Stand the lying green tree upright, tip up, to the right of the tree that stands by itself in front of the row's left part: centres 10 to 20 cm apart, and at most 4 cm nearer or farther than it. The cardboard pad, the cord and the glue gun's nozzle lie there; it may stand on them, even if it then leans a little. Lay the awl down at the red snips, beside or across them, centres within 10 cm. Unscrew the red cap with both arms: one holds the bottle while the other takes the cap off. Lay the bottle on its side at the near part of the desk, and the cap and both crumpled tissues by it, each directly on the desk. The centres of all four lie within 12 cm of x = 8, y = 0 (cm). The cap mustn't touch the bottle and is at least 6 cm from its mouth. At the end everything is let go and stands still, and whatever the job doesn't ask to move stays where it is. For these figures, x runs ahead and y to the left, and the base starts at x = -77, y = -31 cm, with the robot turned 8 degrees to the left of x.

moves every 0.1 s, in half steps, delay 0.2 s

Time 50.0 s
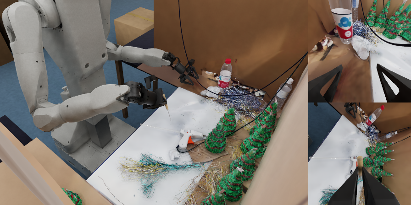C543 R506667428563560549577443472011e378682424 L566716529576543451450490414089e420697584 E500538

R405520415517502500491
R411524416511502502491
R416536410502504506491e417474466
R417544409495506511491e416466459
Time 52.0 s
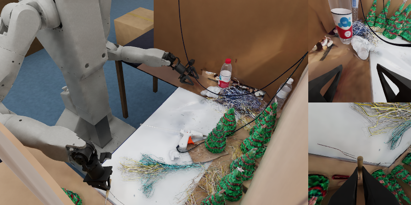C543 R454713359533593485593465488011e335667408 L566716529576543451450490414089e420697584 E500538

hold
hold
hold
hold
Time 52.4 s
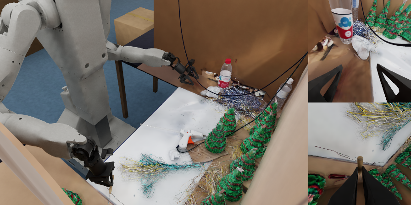C543 R454712357534592481593464489011e335667408 L566716529576543451450490414089e419697584 E500538

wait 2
R502500499e503502500
R502498496497498500491e506508505
R507492493e512518513
R511492492496498498491e521528522
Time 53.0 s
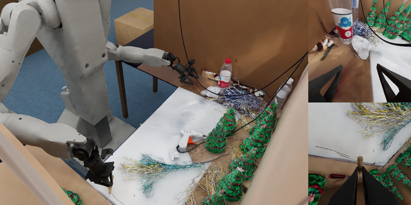C543 R454712357533593481593465490011e336668409 L566716529576543451450490414089e419697584 E500538

R513494491496498498491e527534530
R510496490496498498491e531540537
R503502488496500501491e533542543
R499504488496500501491e535542546
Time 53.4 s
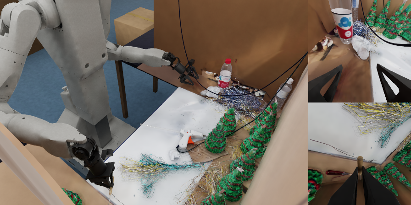C543 R455709353534591478593464493011e340673413 L566716529576543451450490414089e419697584 E500538

R496508491497502502491e537542548
R490510490498502504491e536540550
R486514490498502504491e535538549
R484516492500504503491e532534548
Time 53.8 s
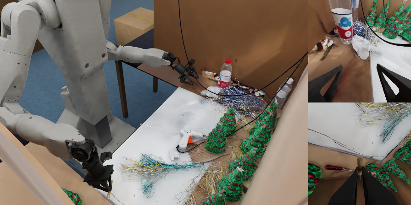C543 R453709349532591473594466493011e346680421 L566716529576543451450490414089e419697584 E500538

R482520496501504504491e529528543
R484520499e524524537
R487516499500502503491e518516529
R490512500e511510519
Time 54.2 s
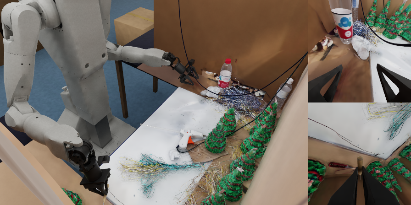C543 R450711347529591471594468491011e351685429 L566716529576543451450490414089e419697584 E500538

R497508502e506504508
R501504504
R500502500
hold
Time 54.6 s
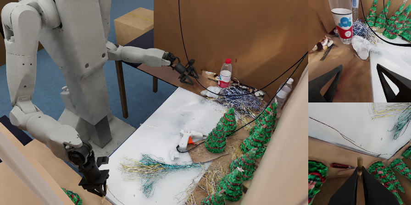C543 R448712347528592471594468490011e353687432 L566716529576543451450490414089e419697584 E500538

hold
R498514494
R497528490
R494546485503500500491
R492556481
R492550486
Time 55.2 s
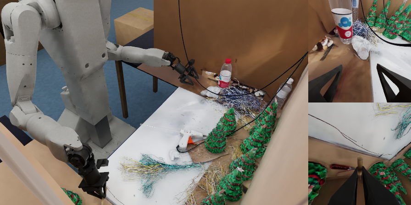C543 R448717345528592471594468490011e353687432 L566716529576543451450490414089e419697584 E500538

R495538493
R500520500
R502506499
hold
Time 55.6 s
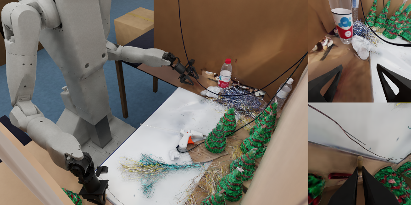C543 R446725343527592472595469489011e353687432 L566716529576543451450490414089e419697584 E500538

hold
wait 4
R500500500500500500521 L511508485507498500500
R500500500500500500521 L522516469513498501500
R500500500500500500517 L545526446515498504500
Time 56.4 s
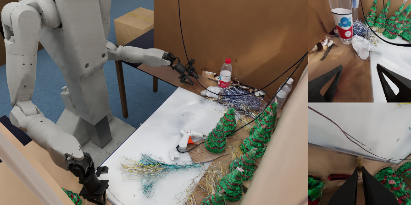C543 R447725343527592472594469489013e353687432 L566717529576544452450492414089e422697582 E500538

L565526433518498504500
R498492501 L574524445513498505500
R498482501 L572516456506500505500
R502464513 L555516473
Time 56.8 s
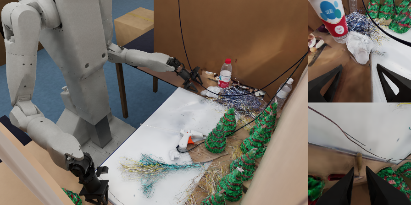C543 R447725343527592472594469489030e353687432 L575724517574552458451499413089e431698577 E500538

R507448527 L541518485
R509456530 L520510490500500500495
R508474529 L507504493500500500495
R505494521 L502498496500500500490
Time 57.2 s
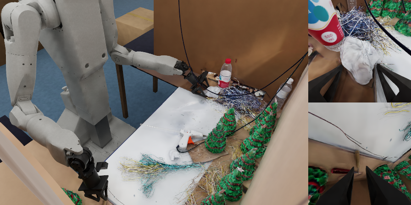C543 R447716346527592471595469490030e352687432 L584727514573554459452499412088e440697572 E500538

R501502512 L500498497499500498490
R501502504 L500498497499500498490
L500498497500500500490
L502498499500500500490
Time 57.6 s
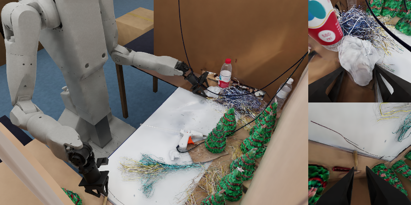C543 R447716348527592471595469490030e352688433 L584727514574554459452499412073e440697572 E500538

L500498497500500500490
L500498497500500500490
L500500500500500500490
L500500500500500500490
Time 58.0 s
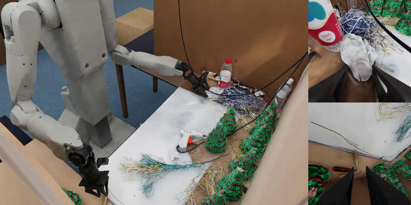C543 R447716348527592471595469490030e352688433 L584727514574554459452499412057e441697572 E500538

L500500500500500500490
L500500500500500500490
L500500500500500500490
L500500500500500500490
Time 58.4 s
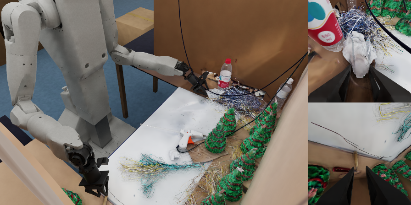C543 R447716348527592471595469490030e352688433 L584727514574554459452499412041e441697572 E500538

L500500500500500500490
L500500500500500500490
L500502500500500500490
L500502500500500500490
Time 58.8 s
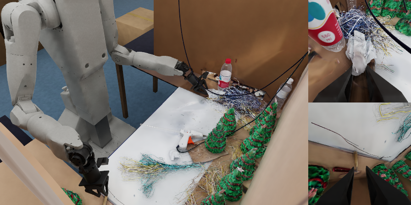C543 R447716348527592471595469490030e352688433 L584727514574554459452499412029e441697572 E500538

L500500500500500500495
R521496512509500496505 L484488504500500500495
R539492524519500489505 L465476510499500498495
R576482541532502479511 L439468529486500490505
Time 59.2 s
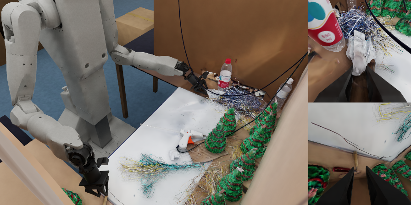C543 R448716349527593474594469489032e354688434 L583726514574554459452499412029e438697573 E500538

R559486527524500485509 L442488532483500493500
R571482530527502483505 L422494549474500492500
R589480544540502476510 L406486548466502487500
R606480559549504472509e576496500 L392470548463502482500
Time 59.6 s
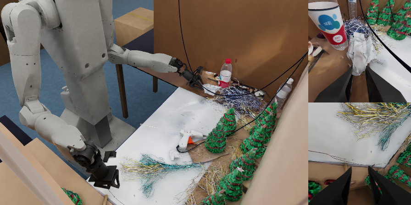C543 R460713357538592491591461482042e364689435 L574721519577545454451493413029e427698577 E500538

R613474561547508473514e573492499 L390506501492506499500
R604478558545510477510 L399524452521510512500e442490532
R590488556544516483512 L428512397532516514500e497498517
R585492560543520489507 L453494376531520510500
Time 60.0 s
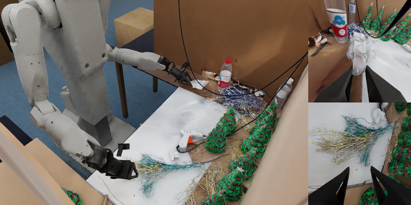C543 R480709369553582519582455463059e377688436 L554720520576540448449488415029e412697581 E500538

R576496561540526498507e542500521 L483490380523520505500
R567502560540528504500e531500520 L494484374514520502500
R553504550536532509505 L515506404507514500500
R543506543534538513500 L527532439504506499500
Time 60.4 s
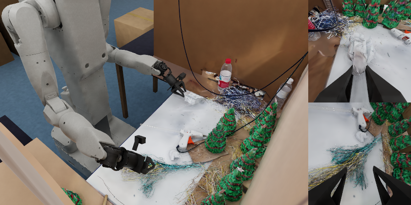C543 R495708382560573532572468439069e389688442 L546719494565553445437498423029e416697579 E500538

R546508551530536515500 L528542480
R544508555530532515500e525502531 L512540496
R536506543524526512500e513502518 L502522499
R525504528517520510500 L500510500
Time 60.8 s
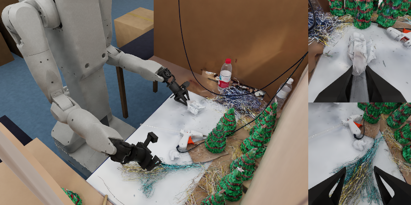C543 R502710391561572533554492416071e393689448 L550725486564553444434499424029e423698574 E500538

R510502503508512504500
R505500496
R502500496
R502500496
